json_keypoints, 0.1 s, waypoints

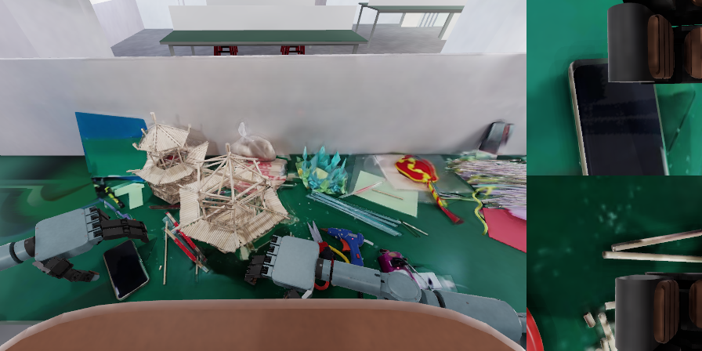R 250 -35 16, -8 -7 -99, -69 -72 10, 79, tips -76 -63 116, -96 -155 118, -72 -166 115, -14 -82 62, 5 -92 54. L 312 390 64, -3 1 -100, 81 -58 -3, 118, tips -79 56 118, -106 188 105, -81 201 100, -12 82 61, 8 91 52. Base. Camera 57 -2 600, 72 -1 -70, -1 -100 0
{"right": {"points": [259.3, -26.5, 135.6, 284.0, 1.0, 11.1, 215.6, -70.3, 21.4], "thumb": [-75.5, -62.8, 115.8], "index": [-95.7, -155.1, 118.3], "middle": [-71.6, -166.3, 115.3], "ring": [-14.1, -81.7, 62.2], "little": [5.5, -92.3, 53.8]}, "left": {"points": [315.8, 389.0, 184.3, 368.7, 350.3, 62.3, 255.9, 430.4, 66.4], "thumb": [-79.2, 56.2, 118.0], "index": [-105.7, 188.0, 104.9], "middle": [-81.4, 201.2, 100.3], "ring": [-12.1, 82.3, 60.6], "little": [8.4, 91.2, 52.1]}, "base": [0.0, 0.0, 0.000]}

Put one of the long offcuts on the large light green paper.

{"right": {"points": [249.8, -29.3, 135.9, 274.8, -1.4, 11.5, 205.7, -72.7, 21.6], "thumb": [-75.3, -62.9, 115.7], "index": [-95.7, -155.2, 118.2], "middle": [-71.6, -166.5, 115.2], "ring": [-14.1, -81.5, 61.7], "little": [5.4, -92.0, 52.8]}, "left": {"points": [315.7, 388.5, 184.5, 369.3, 349.5, 62.5, 255.5, 430.4, 66.6], "thumb": [-78.9, 57.4, 117.5], "index": [-105.2, 187.2, 105.4], "middle": [-81.0, 200.4, 100.8], "ring": [-12.1, 82.5, 61.1], "little": [8.4, 91.4, 52.7]}, "base": [-0.2, 0.0, 0.000]}
